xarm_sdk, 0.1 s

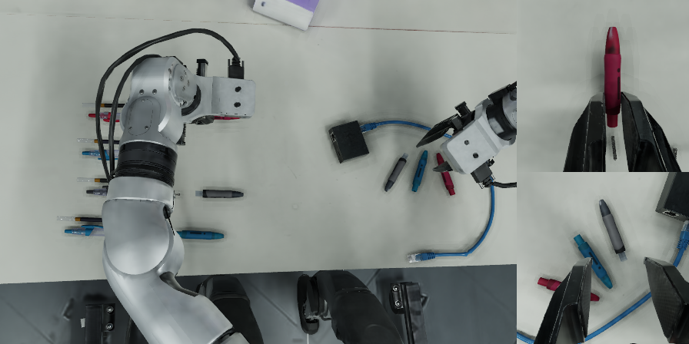R 308 -125 71, -19 38 -91, 78 61 9, 37. L 359 200 34, 13 -34 -93, -99 -2 -13, 10. Camera 133 212 701, 21 -13 -97, 3 -99 14
right.set_servo_cartesian([308.1, -125.1, 70.9, 174.2, -24.5, 130.5])
right.set_gripper_position(373)
left.set_servo_cartesian([359.0, 199.9, 34.0, -172.2, -19.8, -91.6])
left.set_gripper_position(102)

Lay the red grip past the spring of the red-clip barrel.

right.set_servo_cartesian([314.6, -141.2, 57.4, 177.7, -12.6, 149.1])
right.set_gripper_position(376)
left.set_servo_cartesian([359.1, 204.4, 16.9, -172.5, -19.8, -91.0])
left.set_gripper_position(0)
